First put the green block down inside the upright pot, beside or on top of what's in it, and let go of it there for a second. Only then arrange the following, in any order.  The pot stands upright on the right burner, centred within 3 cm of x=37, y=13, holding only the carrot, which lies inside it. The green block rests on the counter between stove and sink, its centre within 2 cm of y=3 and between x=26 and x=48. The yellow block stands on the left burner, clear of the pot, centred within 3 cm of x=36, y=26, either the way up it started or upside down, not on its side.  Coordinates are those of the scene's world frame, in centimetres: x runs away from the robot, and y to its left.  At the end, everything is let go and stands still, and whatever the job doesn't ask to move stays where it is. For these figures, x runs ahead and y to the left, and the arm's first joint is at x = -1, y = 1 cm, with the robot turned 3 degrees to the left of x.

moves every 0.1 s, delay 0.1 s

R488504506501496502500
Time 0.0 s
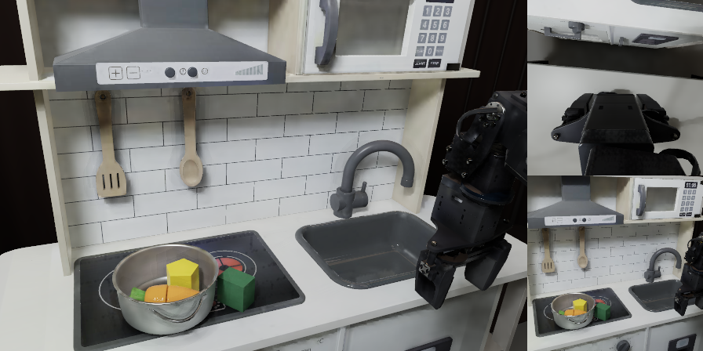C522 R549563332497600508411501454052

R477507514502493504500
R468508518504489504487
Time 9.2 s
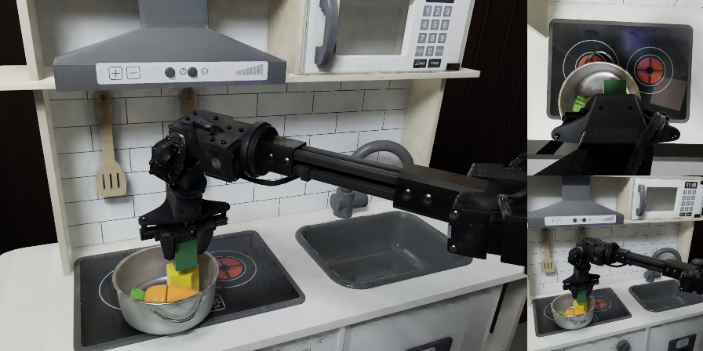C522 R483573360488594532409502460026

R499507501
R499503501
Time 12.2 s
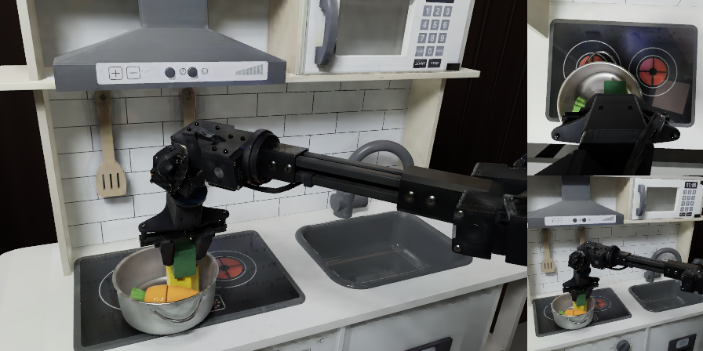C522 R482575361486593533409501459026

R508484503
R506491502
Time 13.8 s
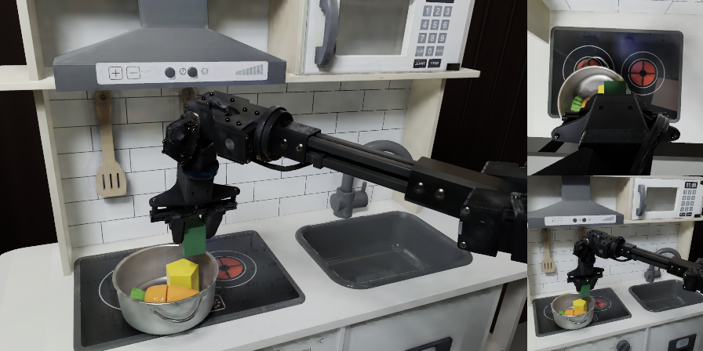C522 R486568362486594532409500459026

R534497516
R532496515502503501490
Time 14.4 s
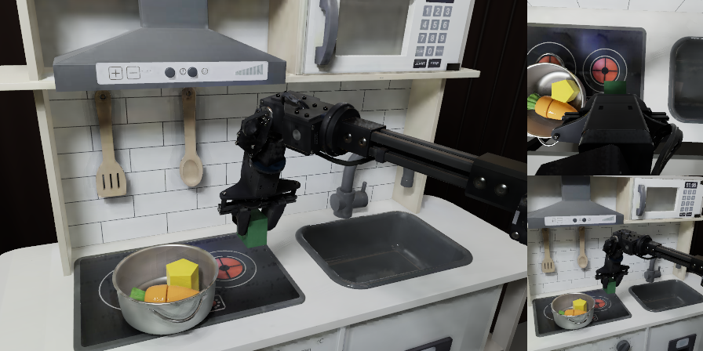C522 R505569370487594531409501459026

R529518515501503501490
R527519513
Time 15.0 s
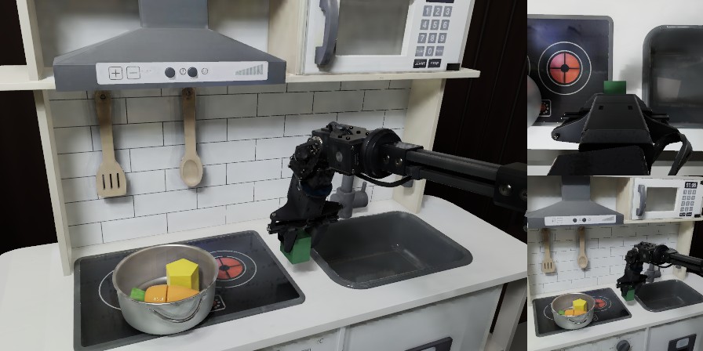C522 R518579376488594531408501461026

R509512506
R506509505
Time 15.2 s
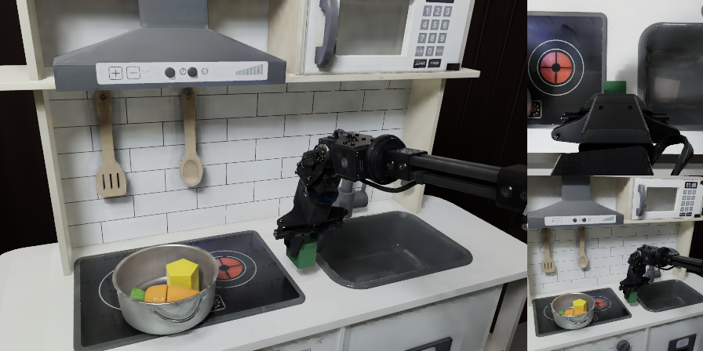C522 R520581376488594531408501461026

R504509503
R502510502
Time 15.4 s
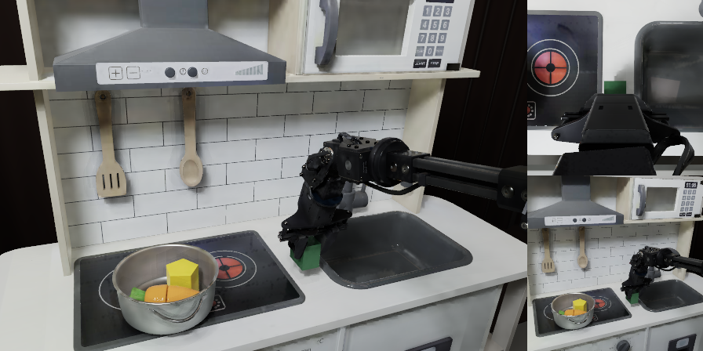C522 R522582377488594532408501462026

R501511502
R500511502
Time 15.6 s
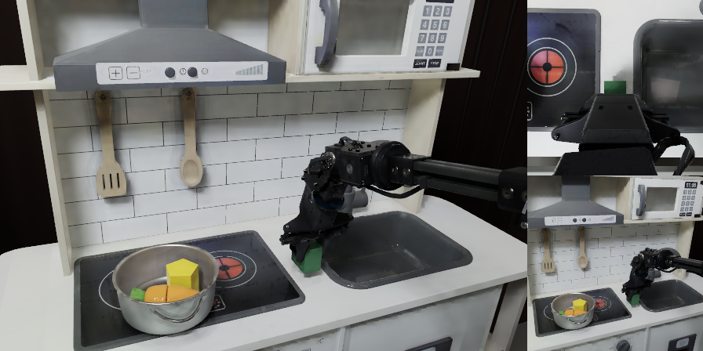C522 R522583377488594532408501462026

R501510502
R501509501
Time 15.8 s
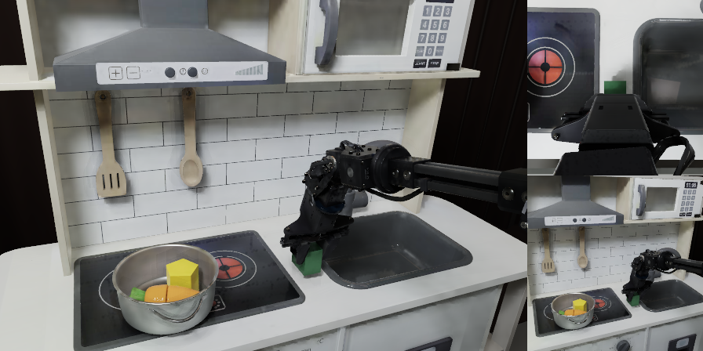C522 R522584377487594533408501462026

R500507502500500500519
R499506502499501500519
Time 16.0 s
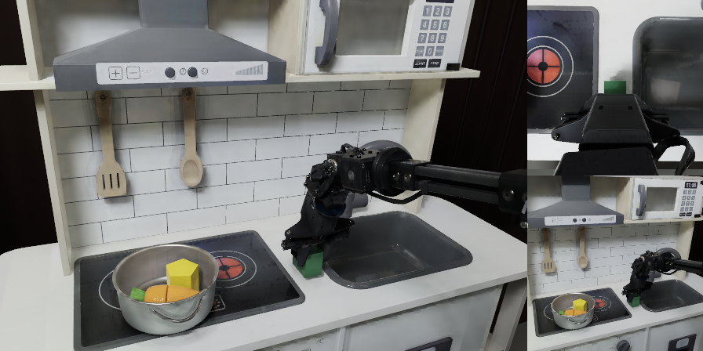C522 R523585377487594533408501462026

R499505501500500500516
R500504501
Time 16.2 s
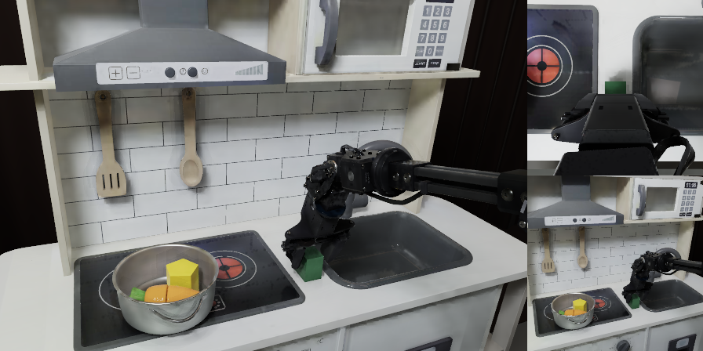C522 R523585377488594532408501462042

R499503502
R499504502
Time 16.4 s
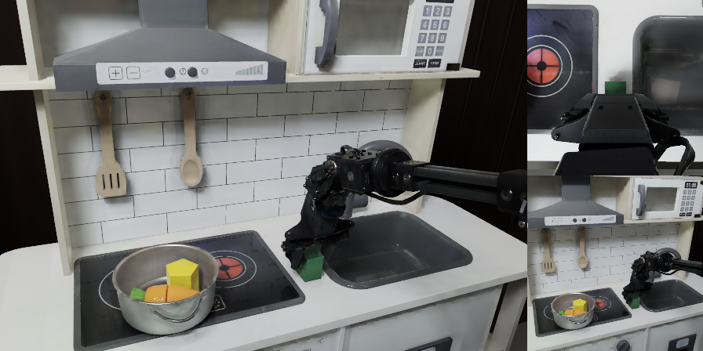C522 R523585378487594533408501462043

R499503501
R500502500
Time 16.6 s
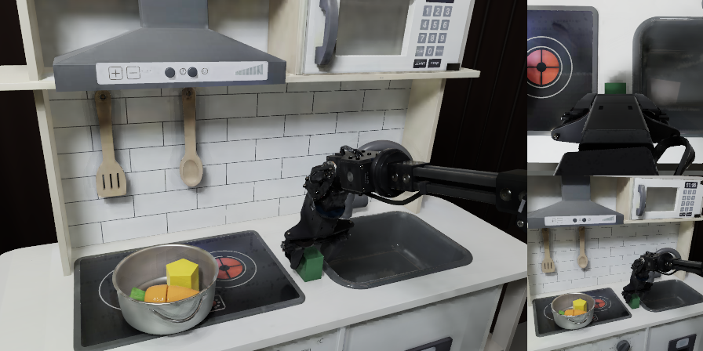C522 R523586378487594533408501462043

hold
hold
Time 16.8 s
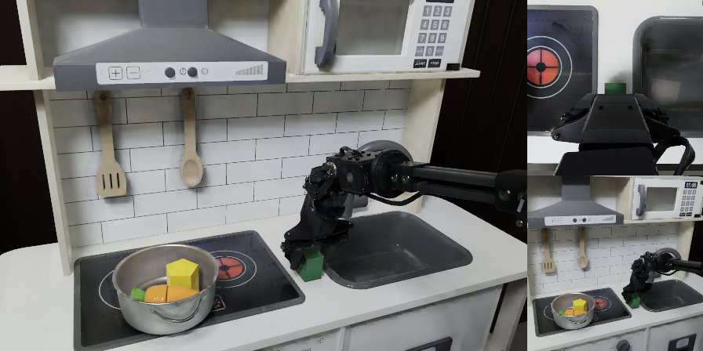C522 R523586378487594533408501462043

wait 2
R502486496499502501500
R504472492499503501500
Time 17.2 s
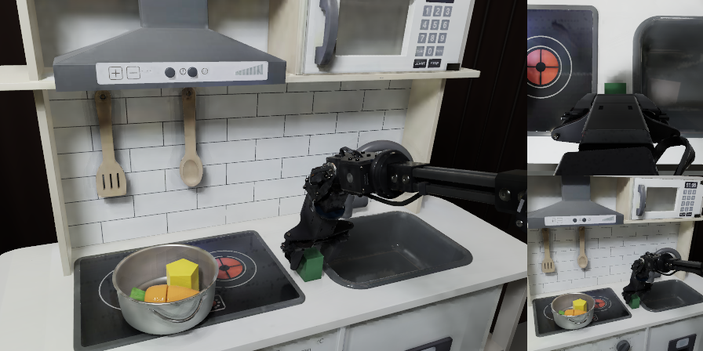C522 R523586378488594532408501462043

R500458485499502501500
R496449480500502502500
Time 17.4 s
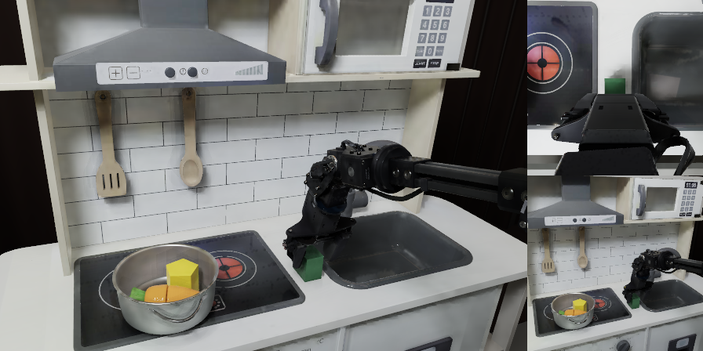C522 R524582376489595529407501463043

R483462479497503503494
R472478479495504502494
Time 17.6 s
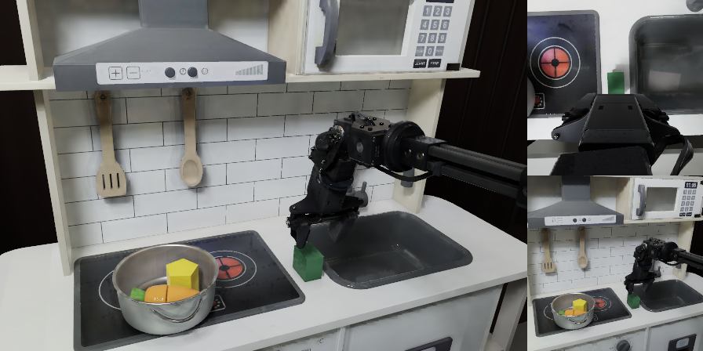C522 R523574373489595529406499467042

R474489483495503500500
R471496483495501501493
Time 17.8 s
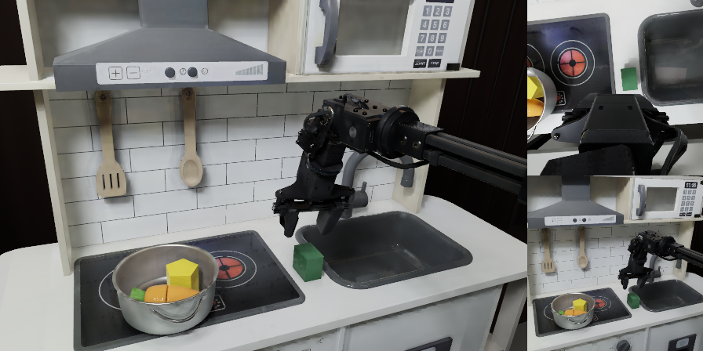C522 R518569369487595527404495471038

R468503483493503501493
R466506482493502501500
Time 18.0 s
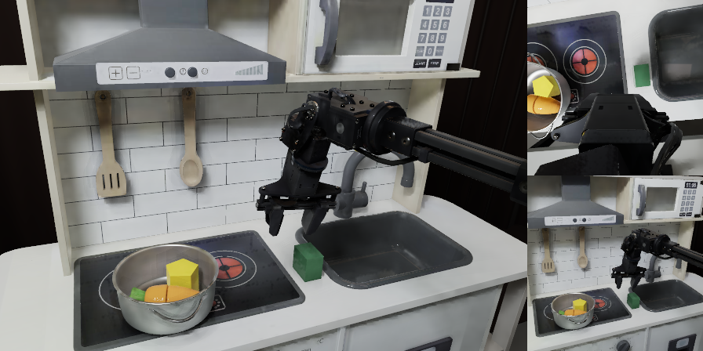C522 R513569367486596525404493475034

R469508483493502501490
R473508484493503501490
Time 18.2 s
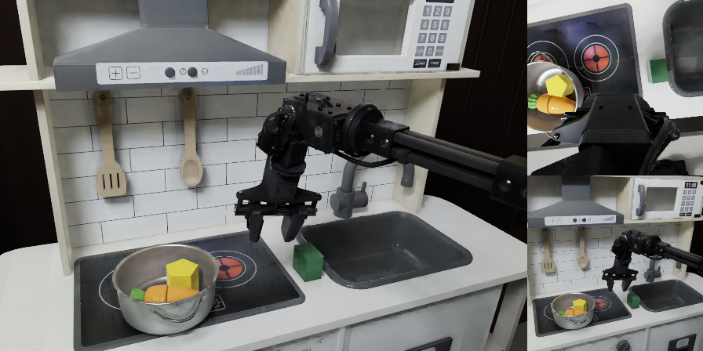C522 R508569365486597522403491477032

R478507487494503501494
R483506489495502501500
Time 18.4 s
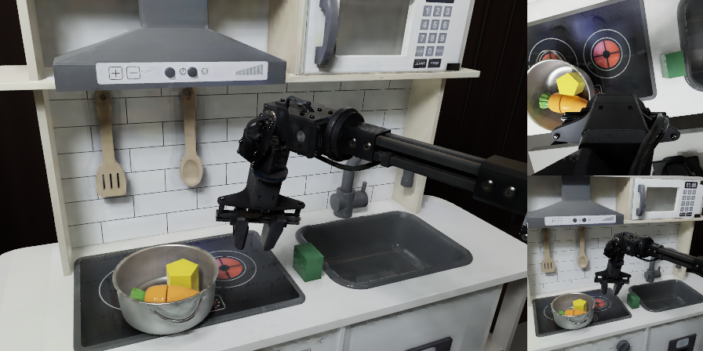C522 R502571362485597518402488481023

R487504491496501501500
R489502493497501500500
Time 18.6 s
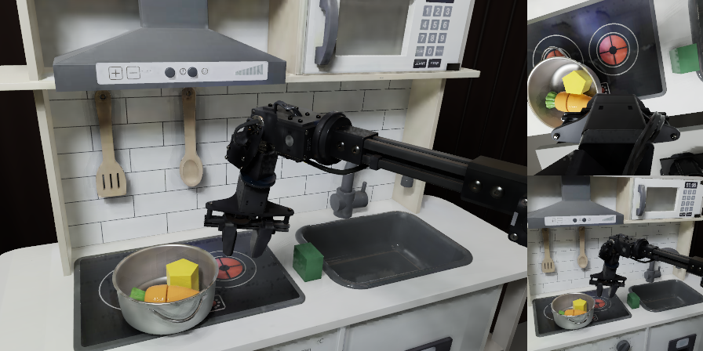C522 R500573361485597516402487483022

R489501494498501501500
R491502494
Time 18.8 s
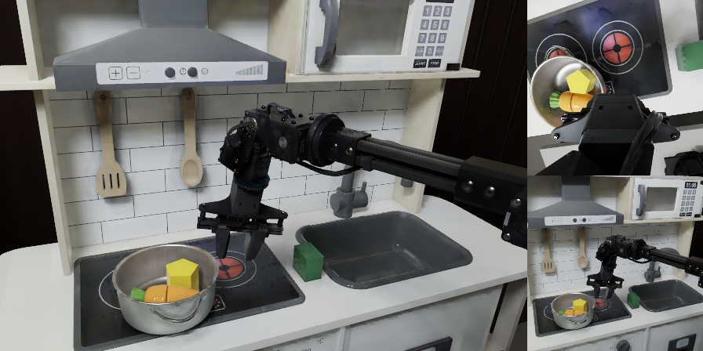C522 R497573360484598514402486485022

R492502495498501501500
R492502495
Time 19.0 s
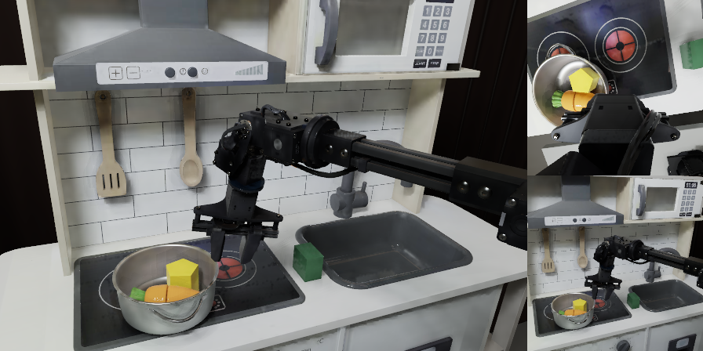C522 R496574359484598513402486486022

R491501495498501501500
R492500496
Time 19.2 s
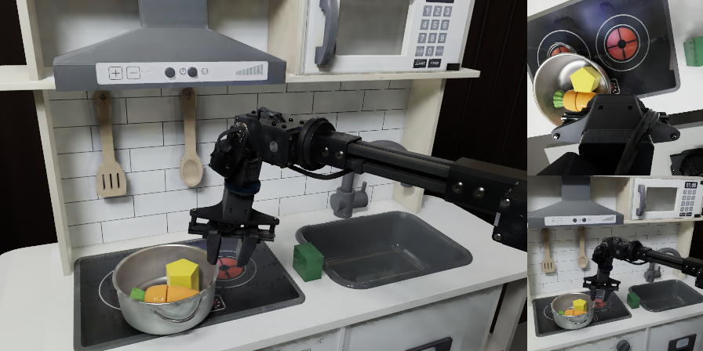C522 R495575359484598512402485487022

R495499497
R497498498
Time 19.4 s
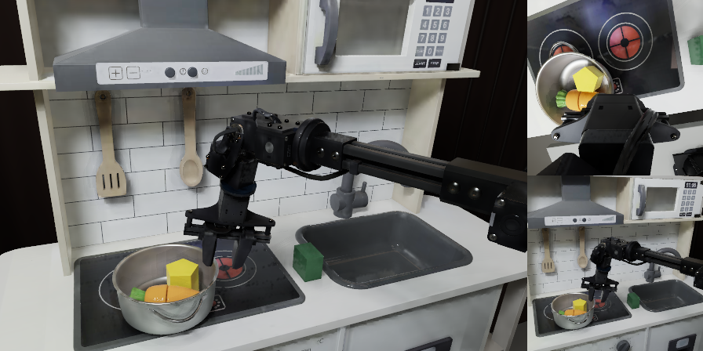C522 R494575358484598512402485488022

R498498499
R498499499
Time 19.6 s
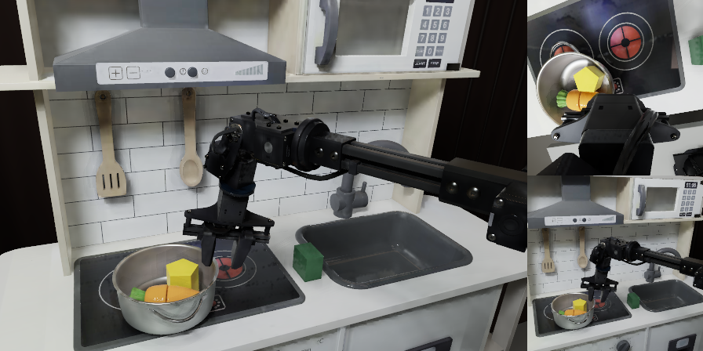C522 R494575358484598512402485488022

R498499499
R499498498
hold
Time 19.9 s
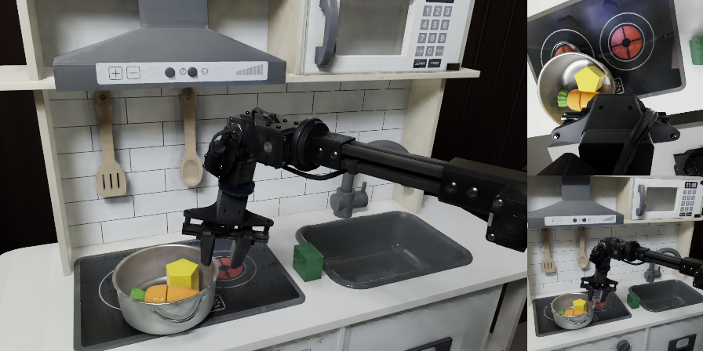C522 R493575358483598512402485488022

hold
hold
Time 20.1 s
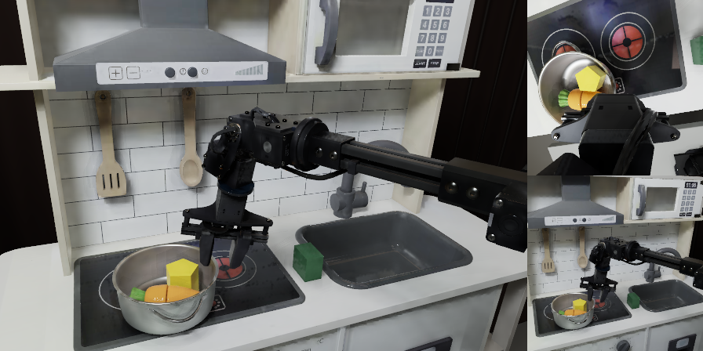C522 R493575358483598512402485488022

hold
R499509500
R498518500499500499500
R499519500
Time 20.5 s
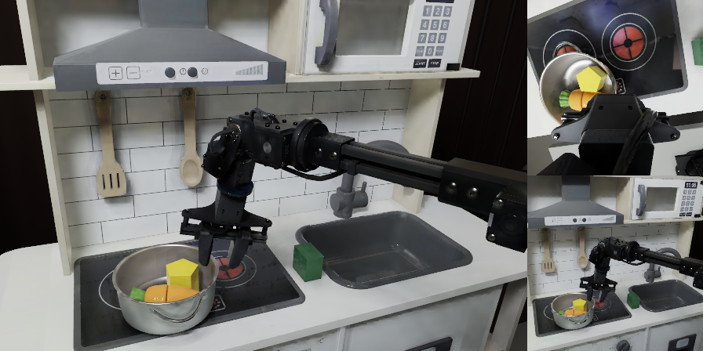C522 R493576358483598512402484487022

R499516501
R499511501
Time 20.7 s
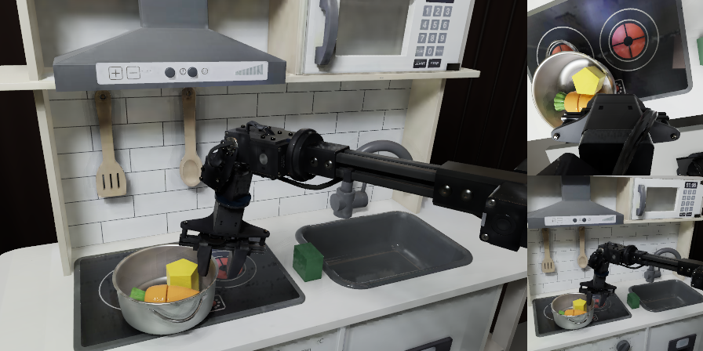C522 R493578358483598511402485487022

R499507501
R500505500500500500478
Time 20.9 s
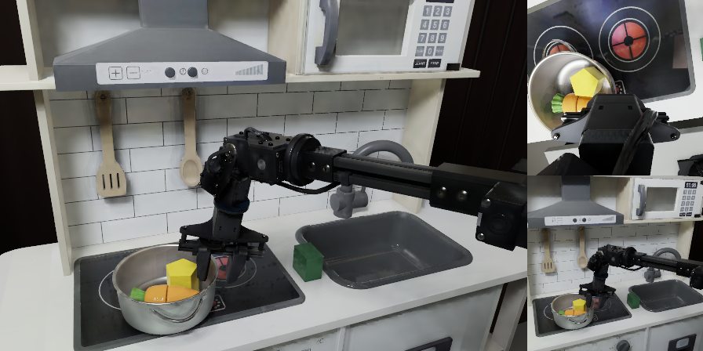C522 R492580359483598511402485488022

R500504500500500500478
R500502500500500500490
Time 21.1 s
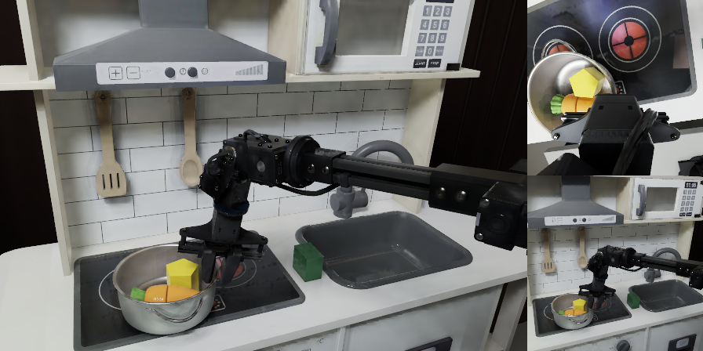C522 R492581359483598511402484488008

R501502500500499500494
R501503500500499500494
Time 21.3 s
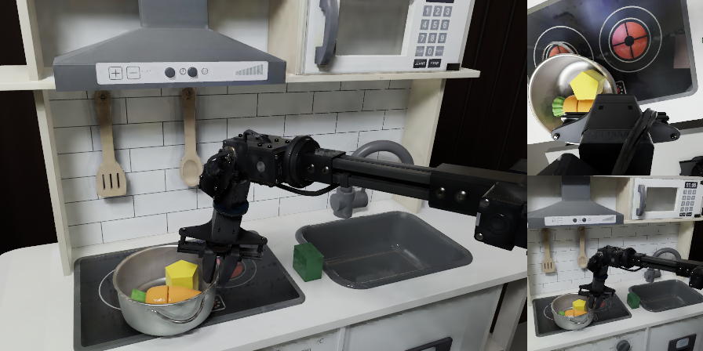C522 R492581359483598511402484488006

R501503500500500500494
R503491502
R506480504501499500494
R506477504
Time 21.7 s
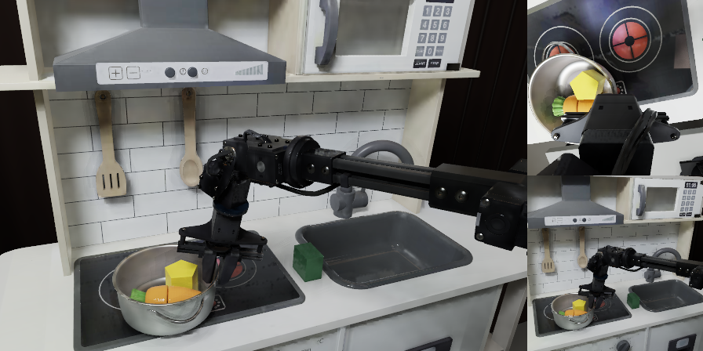C522 R492580358483598511402485488006

R503477504
R502485503
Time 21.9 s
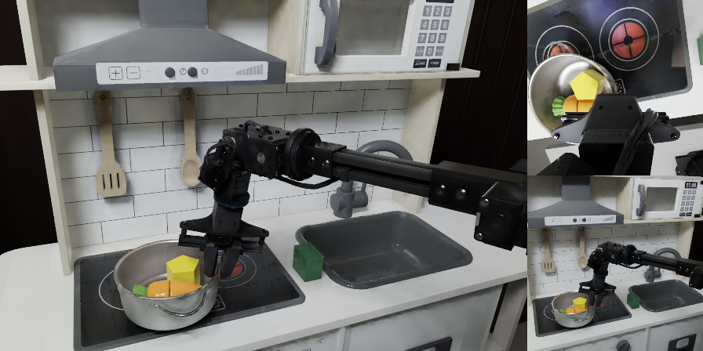C522 R493578359484598510402486488006

R502491502
R502494502
